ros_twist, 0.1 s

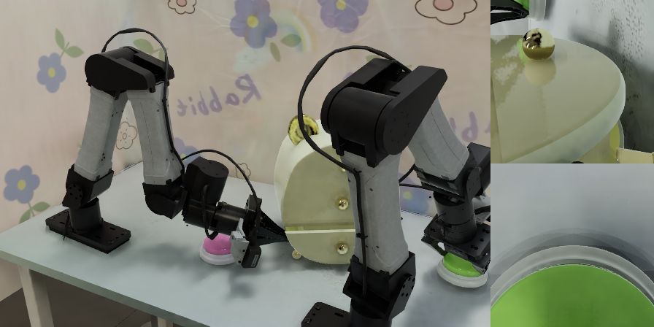R 266 -401 41, 47 -16 -87, -32 -95 0, 69. L 127 -100 63, 47 -83 -30, -16 25 -96, 0. Camera -587 -455 549, 78 49 -39, 53 -85 0

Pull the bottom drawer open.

right_twist: {linear: {x: 0.000, y: 0.000, z: 0.000}, angular: {x: 0.00, y: 0.00, z: 0.00}}
right_gripper: {position: 0.063}
left_twist: {linear: {x: -0.019, y: -0.036, z: -0.001}, angular: {x: 0.00, y: 0.00, z: 0.00}}
left_gripper: {position: 0.000}
